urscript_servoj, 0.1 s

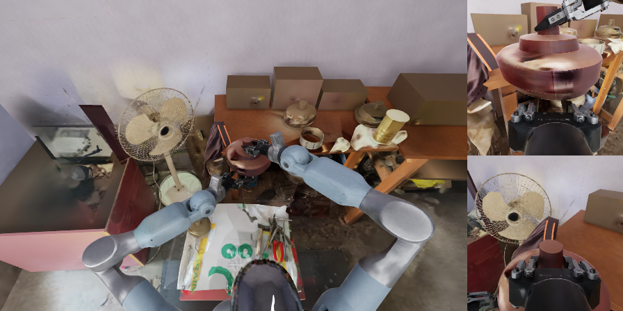R joints -95 -57 75 90 133 -19 5, 686 -42 658, 74 49 -45, 55 -83 0, 45. L joints -39 -42 59 -111 -107 24 -30, 614 -8 533, 74 -55 -39, -59 -81 1, 44. Camera -41 58 1379, 68 -4 -74, -7 -100 -1
servoj([-1.6657, -0.9863, 1.3171, 1.5785, 2.3171, -0.3317, 0.0865]) # right
rq_move(144) # right
servoj([-0.6738, -0.7318, 1.0250, -1.9313, -1.8664, 0.4131, -0.5243]) # left
rq_move(146) # left

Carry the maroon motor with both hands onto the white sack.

servoj([-1.6569, -0.9648, 1.3280, 1.6669, 2.3168, -0.2722, 0.1219]) # right
rq_move(255) # right
servoj([-0.6573, -0.6831, 1.0252, -1.9981, -1.8343, 0.3610, -0.5494]) # left
